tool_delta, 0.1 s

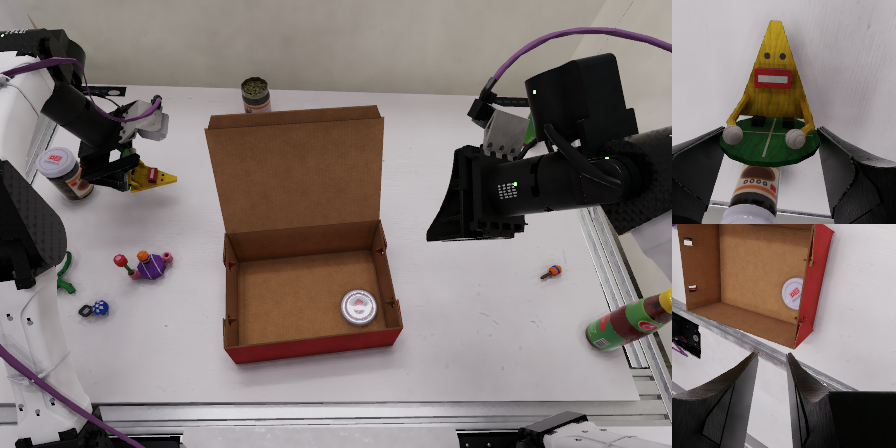R 151 447 258, -51 78 35, 86 46 23, 24. L -353 605 465, 37 92 9, 13 4 -99, 76. Camera 702, 3 86 51, 100 -4 0

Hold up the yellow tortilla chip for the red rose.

R500497502500500500499 L497501504500500499459
